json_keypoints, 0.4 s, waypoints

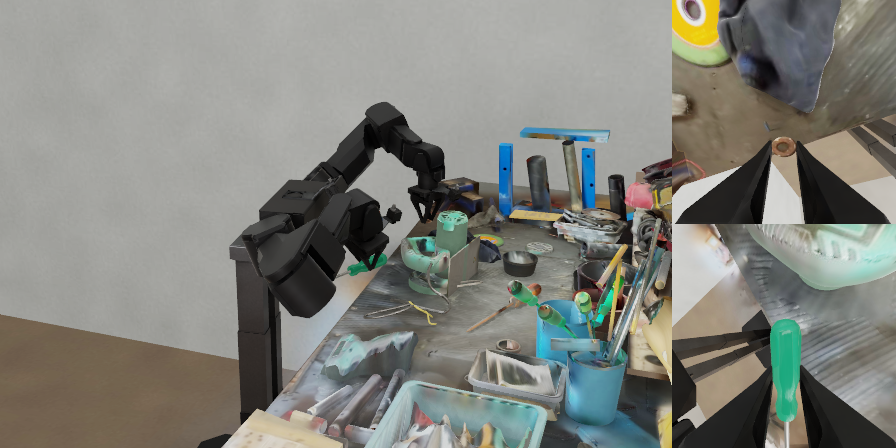R 320 -160 86, 1 38 -92, 78 -58 -23, 28. L 408 253 58, 0 0 -100, -54 -84 0, 27. Base. Camera 639 -1829 800, -21 91 -34, 97 23 0
{"right": {"points": [318.8, -205.7, 197.2, 301.3, -145.9, 91.8, 339.1, -174.1, 80.7]}, "left": {"points": [407.6, 253.3, 178.3, 395.2, 233.2, 58.3, 420.7, 273.2, 58.3]}, "base": [0.0, 0.0, 0.000]}

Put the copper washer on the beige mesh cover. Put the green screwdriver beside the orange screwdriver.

{"right": {"points": [319.7, -205.4, 208.2, 304.7, -146.6, 102.3, 339.0, -172.3, 92.3]}, "left": {"points": [408.5, 255.1, 176.2, 396.6, 236.4, 56.4, 419.4, 272.0, 56.1]}, "base": [-0.1, 0.0, 0.000]}
